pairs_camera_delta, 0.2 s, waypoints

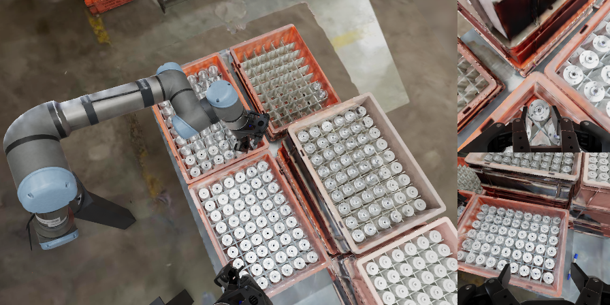R 60 319 786, 39 -7 92, 63 74 -21, 88. L 79 -33 1109, 32 40 86, -35 89 -28, 38. Camera 1265, 0 -30 -95

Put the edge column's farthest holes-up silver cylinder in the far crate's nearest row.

L: position x=+0 y=+3 z=+9 rotation rx=-0.1 ry=-0.8 rz=-0.7 grip=-1
